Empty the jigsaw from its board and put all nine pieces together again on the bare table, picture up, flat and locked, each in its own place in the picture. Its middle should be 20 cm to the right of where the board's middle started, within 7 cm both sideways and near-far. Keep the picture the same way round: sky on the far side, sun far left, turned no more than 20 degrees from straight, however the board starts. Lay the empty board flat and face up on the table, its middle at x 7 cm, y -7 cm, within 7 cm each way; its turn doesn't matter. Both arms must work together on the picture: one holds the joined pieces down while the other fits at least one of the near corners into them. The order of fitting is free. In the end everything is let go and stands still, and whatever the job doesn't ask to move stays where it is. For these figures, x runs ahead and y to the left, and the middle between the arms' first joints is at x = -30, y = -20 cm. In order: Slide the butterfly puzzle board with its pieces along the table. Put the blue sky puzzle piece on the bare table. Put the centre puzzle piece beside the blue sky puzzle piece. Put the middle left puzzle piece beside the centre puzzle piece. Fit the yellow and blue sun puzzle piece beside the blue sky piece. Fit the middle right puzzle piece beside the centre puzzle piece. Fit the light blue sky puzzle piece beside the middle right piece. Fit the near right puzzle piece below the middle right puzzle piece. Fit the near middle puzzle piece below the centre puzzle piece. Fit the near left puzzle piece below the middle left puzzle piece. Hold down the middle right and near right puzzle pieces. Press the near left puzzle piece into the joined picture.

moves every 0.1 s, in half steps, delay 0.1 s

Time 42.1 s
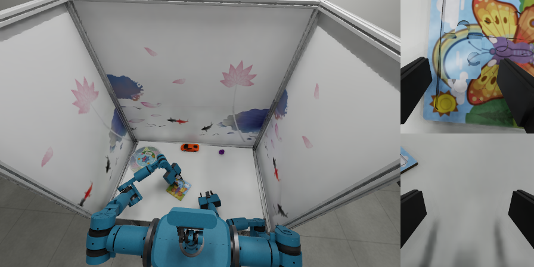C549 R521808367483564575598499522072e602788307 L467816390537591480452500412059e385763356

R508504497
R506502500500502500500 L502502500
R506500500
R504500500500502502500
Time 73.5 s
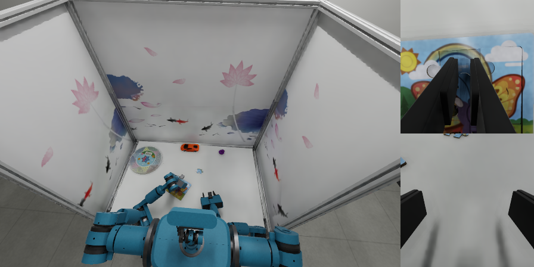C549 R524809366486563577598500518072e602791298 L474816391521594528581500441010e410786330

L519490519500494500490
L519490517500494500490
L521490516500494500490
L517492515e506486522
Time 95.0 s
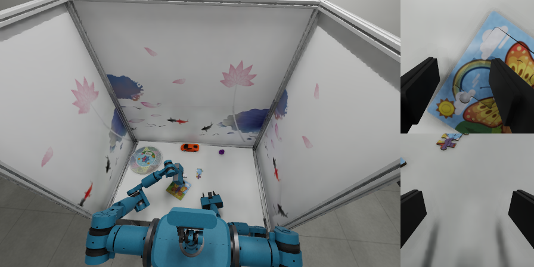C549 R524809366486563577598500518072e602791298 L476813393529596503497504400044e398770351

L483500487498518502500
L483500489498518500500
L479502486500524500500
L481502487500520502500
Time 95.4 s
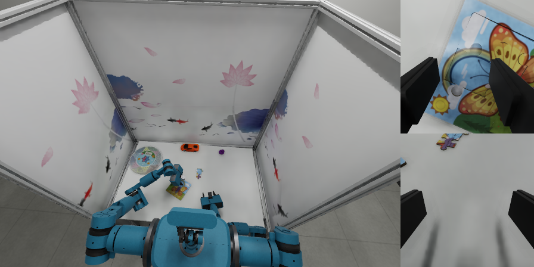C549 R524809366486563577598500518072e602791298 L471813389528596497479503402044e394769352

L481502487498520502500
L481502487498522502500
L483502489500518502500e498502498
L485502489500518502500e500504496
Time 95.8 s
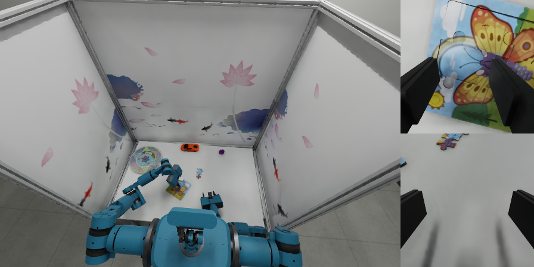C549 R524809366486563577598500518072e602791298 L467814386525596492464502407044e391768353

L485504489498518502500
L485502491498516502500
L487502491500514500500
L494502496500506500500
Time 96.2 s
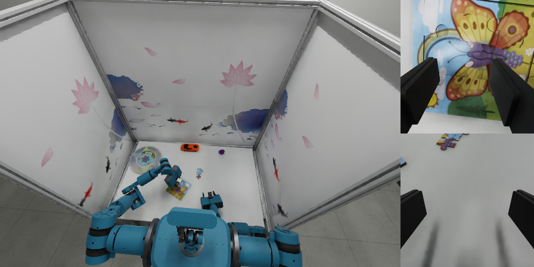C549 R524809366486563577598500518072e602791298 L465814385524596489454501411044e390768353

L494504496500506502500
L493504492500512500500
L491504493500512500500
L492504495500510502500e506506496
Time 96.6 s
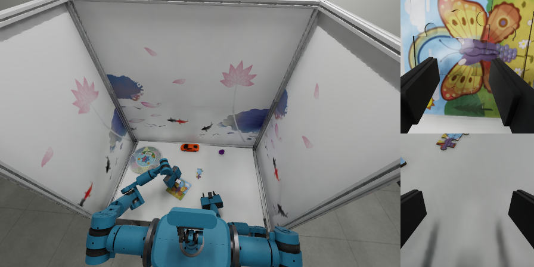C549 R524809366486563577598500518072e602791298 L464815383523597487447501415044e389767353

L494504494498508502500e510508493
L498502494498506500500
L496502496500506500500
L498504498
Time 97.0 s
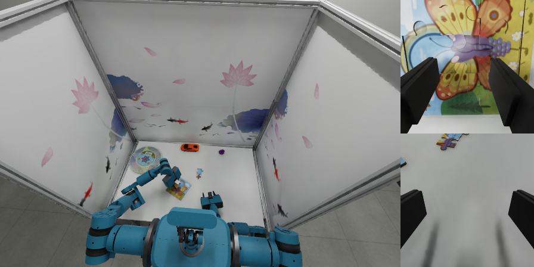C549 R524809366486563577598500518072e602791298 L463815382521597486443500418044e390768352

L502504500
L504504500
L504504500
L502504500
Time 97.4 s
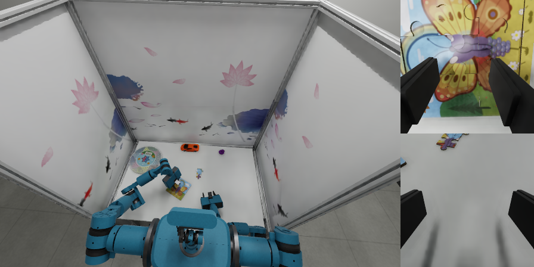C549 R524809366486563577598500518072e602791298 L463816382521597485442500418044e390768352

L502504500
L502504500e509510491
L502504500e511510491
L504506498
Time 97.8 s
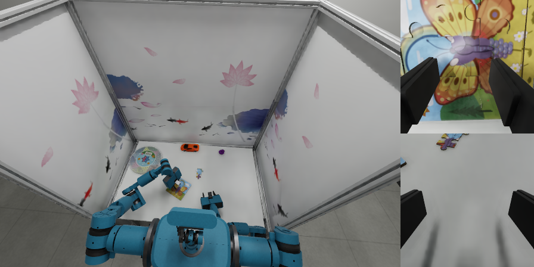C549 R524809366486563577598500518072e602791298 L463817382521597485442500418044e391769351

L504506498
L504504500
L502504500
L502504500
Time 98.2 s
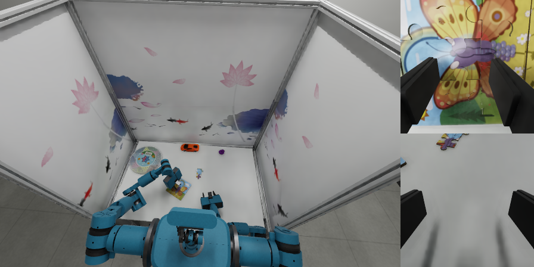C549 R524809366486563577598500518072e602791298 L464818382521597485442500418044e392770351

hold
hold
hold
hold
L502502500500500500473
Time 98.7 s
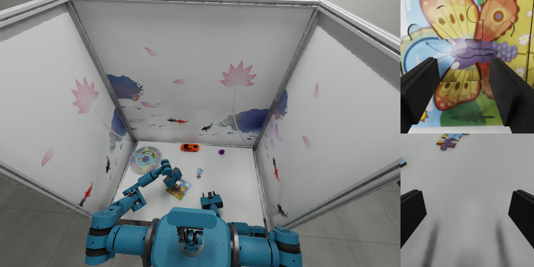C549 R524809366486563577598500518072e602791298 L464818382521597485442500418044e392770351

L502504500500500500473
L502504500500500500485
hold
L500502500
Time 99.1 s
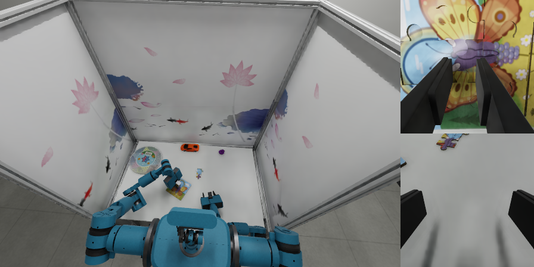C549 R524809366486563577598500518072e602791298 L464818382521597485442500418019e392770351

L502504500
L502506500
L502504500
hold
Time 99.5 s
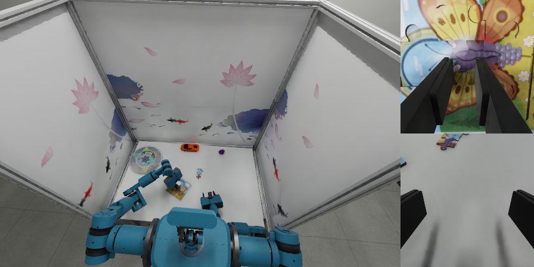C549 R524809366486563577598500518072e602791298 L464819382521597485442500418019e393770351

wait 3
L500502500
L502504502
L502504502
L502504500
hold
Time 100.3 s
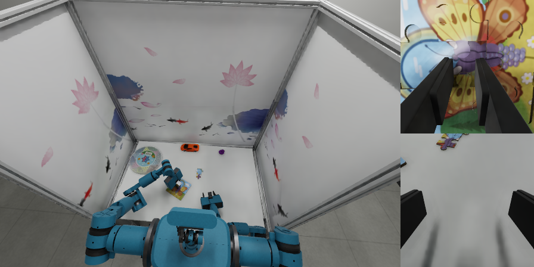C549 R524809366486563577598500518072e602791298 L465820382521597485442500418019e393770350

L498502500
L496504500
L496504502
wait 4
L500502500500500500487
